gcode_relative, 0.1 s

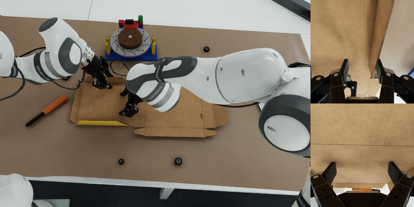R 439 139 8, -3 64 -77, -100 -6 -1, 87. L 527 193 44, 5 -41 -91, 100 3 4, 52. Camera -9 7 837, 49 -1 -87, 4 -100 4

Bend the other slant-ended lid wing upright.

T1 G91 G1 X0.0 Y0.0 Z0.0 A0.0 B0.0 C0.0 S87.0
T2 G91 G1 X0.9 Y0.1 Z-0.2 A0.2 B0.0 C-0.1 S33.0
